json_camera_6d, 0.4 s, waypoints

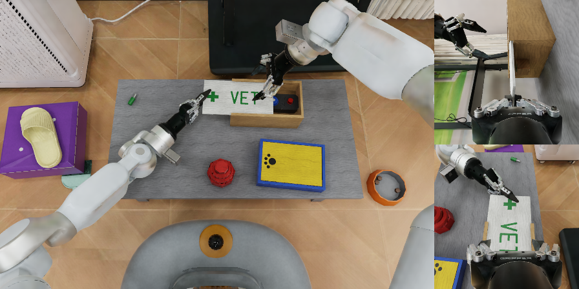R 103 -168 891, -49 30 82, 0 -94 34, 80. L -25 -163 954, 67 -70 26, 0 34 94, 4. Camera 1198, 0 -34 -94
{"right": {"position": [0.103, -0.168, 0.891], "rotation": [-0.870, -0.164, -0.465, -0.003, -0.941, 0.338], "gripper": 0.080}, "left": {"position": [-0.025, -0.163, 0.954], "rotation": [0.742, 0.630, -0.227, -0.004, 0.343, 0.939], "gripper": 0.004}}

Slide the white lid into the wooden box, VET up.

{"right": {"position": [0.103, -0.168, 0.891], "rotation": [-0.870, -0.164, -0.465, -0.002, -0.942, 0.337], "gripper": 0.080}, "left": {"position": [-0.009, -0.163, 0.954], "rotation": [0.740, 0.634, -0.226, -0.007, 0.343, 0.939], "gripper": 0.000}}
